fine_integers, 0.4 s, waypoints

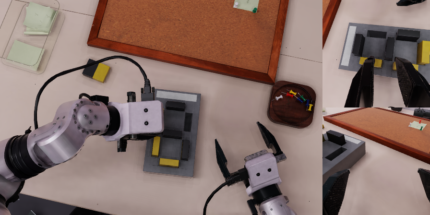R 312 -149 56, 82 54 -21, 56 -82 8, 82. L 291 8 93, 25 -63 -74, -96 -27 -9, 24. Camera 143 -37 844, 23 5 -97, 23 -97 0
31198,-14895,5611,-21106,-7263,-17388,8180,29067,777,9335,20651,-16233,8814,2379

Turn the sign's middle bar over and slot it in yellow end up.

31198,-14895,5613,-21106,-7263,-17388,8180,28968,-2484,7915,19885,-17688,6429,2303
